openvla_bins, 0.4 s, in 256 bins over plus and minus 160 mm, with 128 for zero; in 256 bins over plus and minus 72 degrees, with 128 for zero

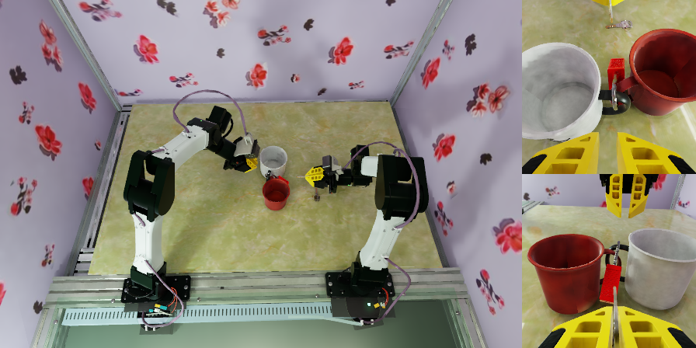R 159 10 991, -98 0 18, 8 -90 43, 3. L -25 -31 988, 77 42 47, -18 86 -47, 11. Camera 947, 0 -51 -86

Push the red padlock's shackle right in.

128 128 128 128 128 128 0 128 128 129 128 128 128 31
